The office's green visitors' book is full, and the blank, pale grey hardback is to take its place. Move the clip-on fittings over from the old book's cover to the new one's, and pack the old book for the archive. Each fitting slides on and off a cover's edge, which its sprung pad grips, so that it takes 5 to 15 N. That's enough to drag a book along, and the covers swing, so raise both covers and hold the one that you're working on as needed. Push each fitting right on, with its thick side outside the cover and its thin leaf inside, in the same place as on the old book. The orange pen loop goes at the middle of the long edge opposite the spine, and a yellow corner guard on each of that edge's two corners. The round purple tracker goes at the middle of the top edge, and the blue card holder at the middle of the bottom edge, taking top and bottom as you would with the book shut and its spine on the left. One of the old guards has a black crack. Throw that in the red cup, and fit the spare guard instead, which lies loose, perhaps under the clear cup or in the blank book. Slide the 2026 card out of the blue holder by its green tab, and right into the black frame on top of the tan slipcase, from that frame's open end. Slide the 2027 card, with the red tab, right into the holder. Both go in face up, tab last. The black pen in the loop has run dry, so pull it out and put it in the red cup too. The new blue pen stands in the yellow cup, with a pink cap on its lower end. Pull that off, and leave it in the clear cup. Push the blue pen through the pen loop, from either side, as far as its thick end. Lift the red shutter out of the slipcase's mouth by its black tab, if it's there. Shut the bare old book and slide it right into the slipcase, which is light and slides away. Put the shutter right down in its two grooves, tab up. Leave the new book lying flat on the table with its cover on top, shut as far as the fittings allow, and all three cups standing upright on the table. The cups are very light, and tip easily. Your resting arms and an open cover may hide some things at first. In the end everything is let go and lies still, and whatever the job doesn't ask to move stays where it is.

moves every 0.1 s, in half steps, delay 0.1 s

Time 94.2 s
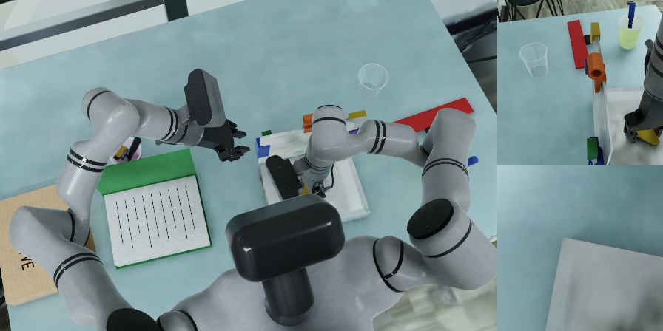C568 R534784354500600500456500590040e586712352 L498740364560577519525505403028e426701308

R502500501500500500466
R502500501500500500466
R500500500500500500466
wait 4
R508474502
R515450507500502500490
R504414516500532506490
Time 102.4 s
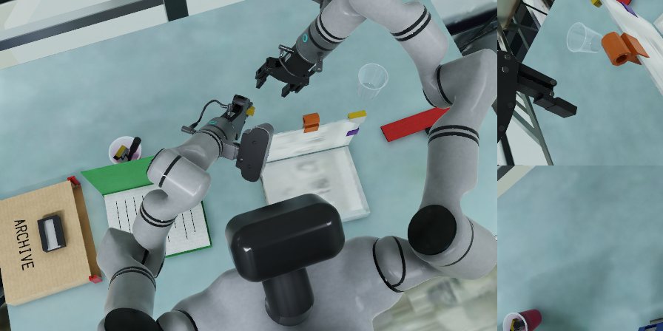C568 R514723385462592498592538493050e582677364 L500736381529570565484570431013e455721305

R628534484502456471500 L527500466440474492490e519396577
R631532483498456472500 L517496472444470498490
R631532483496456472500e546476485 L517498472446468500490
R631532483494456473500e547474483 L518498474453472503490
R627528486493458475500 L515498477463476505490e524416524
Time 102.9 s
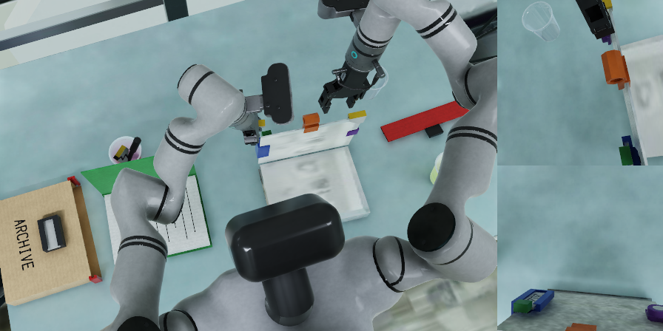C568 R547732381490599488592514536050e591674362 L505738372521594526513523404013e464698321

R631532483490458476500 L511496485474482505490e512432516
R631532483489456476500 L506494494482488503490
R631532481485456474500e535482481 L504496499493494502490
R629532483482456476500e533478481 L506496502
R626528486481458480500 L504496501
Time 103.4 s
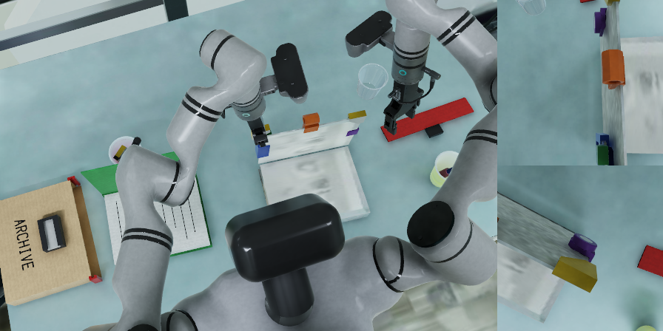C568 R580740377519596479569502572050e600672358 L506738369515598510525505403013e468685325

R628530484479458479500 Le487490502
R627532482477462480500 Le484488504
R623530481475462480500
R603526485478468483500e516496490
R586522486481474488500e511494493
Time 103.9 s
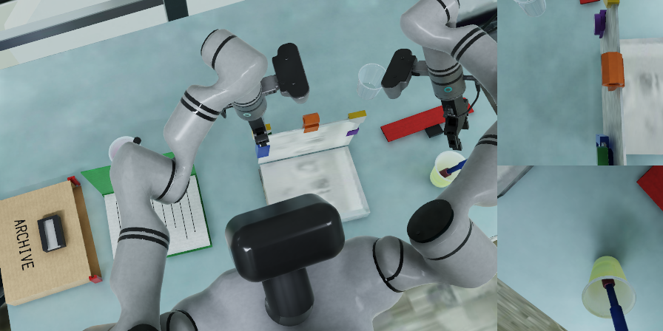C568 R612748373545585472537511592050e606673354 L507738369515598510525506403013e467683325

R561512493488484492500
R546510493490490493500
R522506496495494496500
R507504498 Le491492502
Le491492502
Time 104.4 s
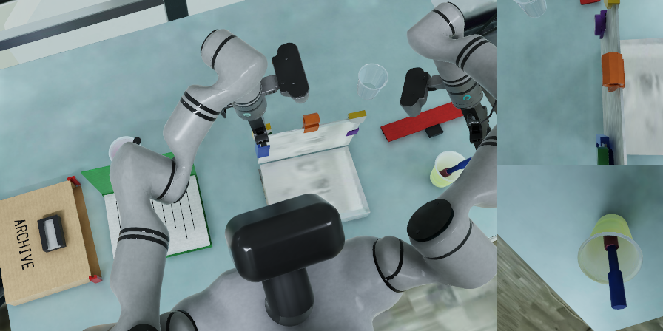C568 R624751371553579471527517595050e608673353 L507738369516598510525506403013e467683325

hold
hold
hold
L501508502
L503514503498500499490
L504518501
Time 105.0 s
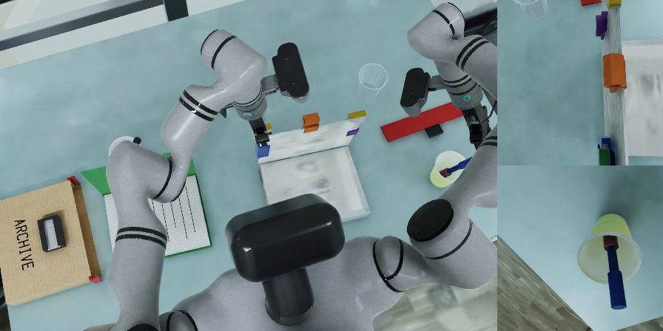C568 R624751371553579471527517595050e608673353 L507739370516598510525505403013e466683325

L506518502
L506520502
L504520501
L505518504
L505518504e500496500
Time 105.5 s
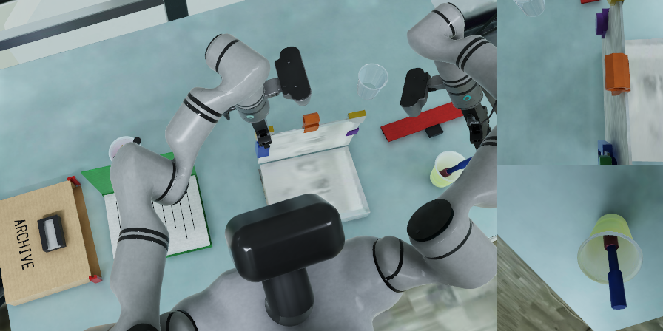C568 R624751371553579471527517595050e608673353 L509743370516598509525505403013e466685325

L506518502e498496501
L508516502
L505514504
L506512502
L503508503
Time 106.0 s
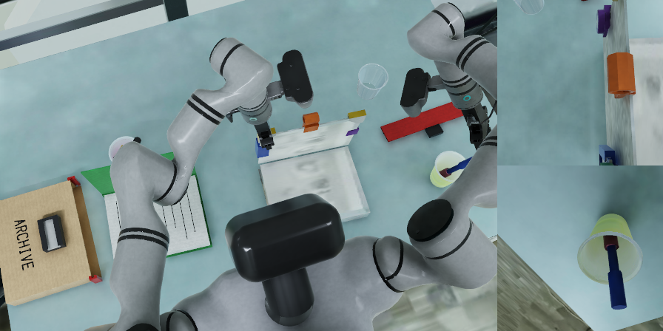C568 R624751371553579471527517595050e608673353 L510747371516598509525505403013e466685325

L505508504
L505508504
L506506502
L506506502
L507508504
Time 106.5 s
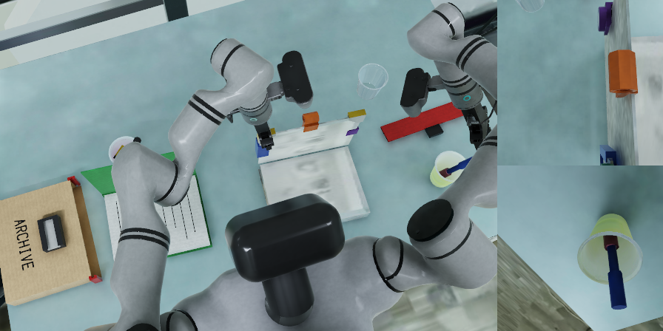C568 R624751371553579471527517595050e608673353 L509748371516598509525505403013e467685325

L500500500
L500500500
hold
hold
hold
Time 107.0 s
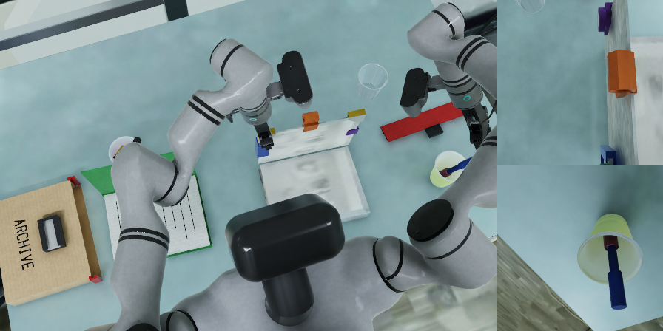C568 R624751371553579471527517595050e608673353 L509748371516598509525505403013e467685325

R492518498500500500491 L500502500500500500522
R485536495498498499491 L500502500500500500522
R481548494498498501494 L500502500499500502518
R479552494 L500500500499500502505
R490548493 L497476497
R497542491500498500500 L493452496
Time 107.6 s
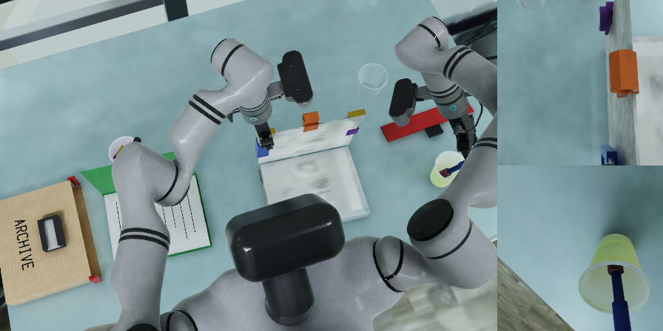C568 R620761370553579471526518595041e606679354 L509747371515598509525505403034e467684325

R507532490 L493448496
R511526491 L495456496
R515522492 L497476497
R513520491 L500490500
R508510494
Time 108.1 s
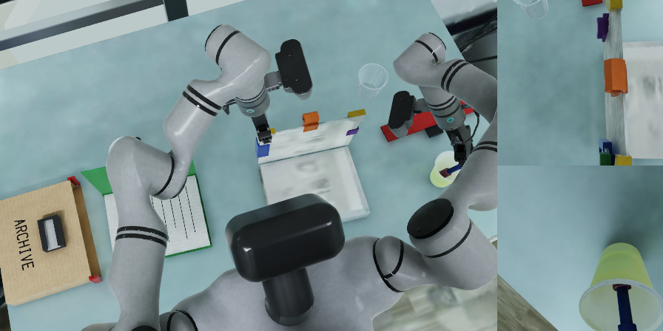C568 R622768368554579471525518595041e607683353 L508738371515598509525505403034e466679325

R502502499
hold
hold
R500500500500500500460
R500500500500500500460
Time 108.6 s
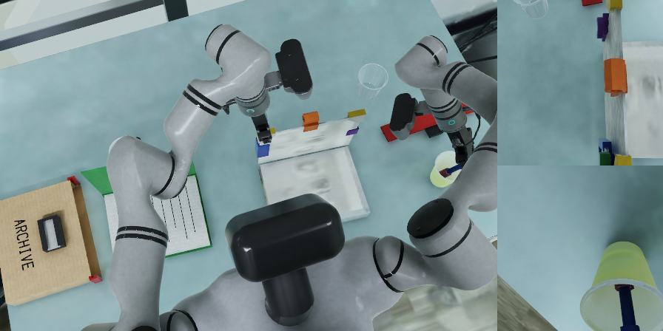C568 R623769368554579471525518595034e607683353 L508738371515598509525505403034e466679325

R500500500500500500473
R500500500500500500485
R500500500500500500485
R500500500500500500485
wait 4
R500476500 L501484490505500491506
R500452500 L499466481512500483506
R499434504 L495448469516500474500
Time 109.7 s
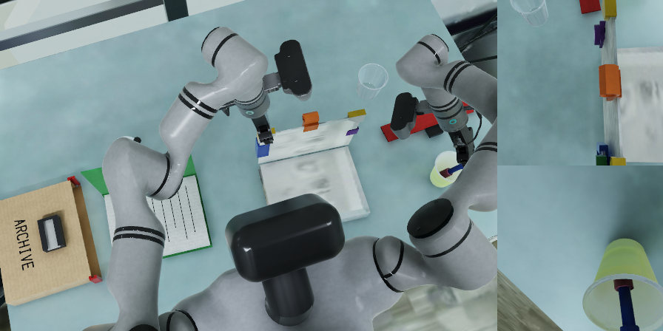C568 R623765367554579471525518595016e608680353 L509734369522597514525508403039e461683325

R499430504 L495434463521498467500
R501426502 L494438465520498468500
R501426502 L495448469519500472500e431526479
R478430504498498508490 L496464478514500481500e441510482
R457434504495498515490 L493474488510498486500
